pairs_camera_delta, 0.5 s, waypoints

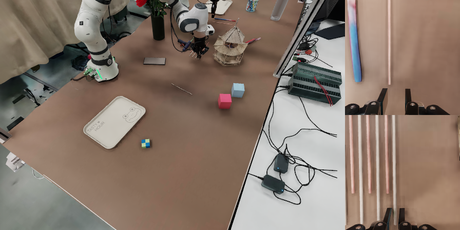R 191 -421 1329, 10 52 85, 88 35 -32, 13. L 345 -842 1578, 6 64 77, -32 74 -59, 27. Camera 858, -2 -58 -81

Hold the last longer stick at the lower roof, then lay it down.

R: position x=-9 y=-15 z=-44 rotation rx=-0.3 ry=-0.4 rz=+0.3 | L: position x=+19 y=+21 z=+41 rotation rx=+2.4 ry=+3.1 rz=-1.6 grip=-1
